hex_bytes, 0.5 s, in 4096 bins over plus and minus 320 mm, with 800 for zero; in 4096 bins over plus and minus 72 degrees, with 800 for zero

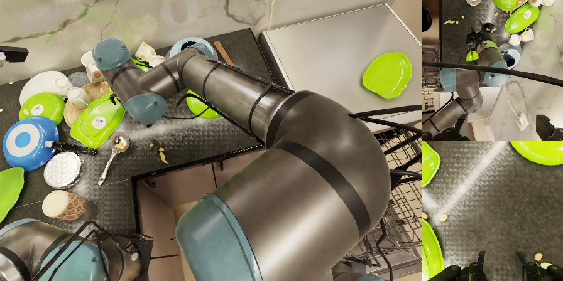R -265 674 386, -10 99 3, 82 10 -56, 42. L -284 212 275, 46 69 56, -46 -36 81, 88. Camera 771, -6 91 41, 100 6 0

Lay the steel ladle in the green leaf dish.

5A77568AE7A6814753845800800800800800800000
